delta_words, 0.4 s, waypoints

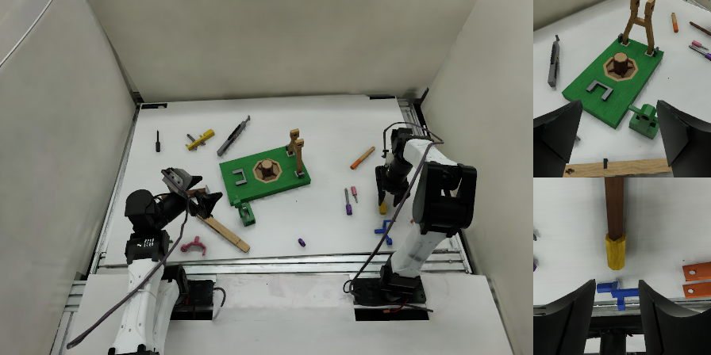R 366 906 465, 0 100 -2, 99 0 -11, 43. L -185 731 429, 66 8 75, 75 -2 -66, 78. Camera 964, -2 85 53, 100 3 0

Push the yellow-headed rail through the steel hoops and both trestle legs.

R left 1 down 25 away 1 tipaway 1 close 1 L open 1
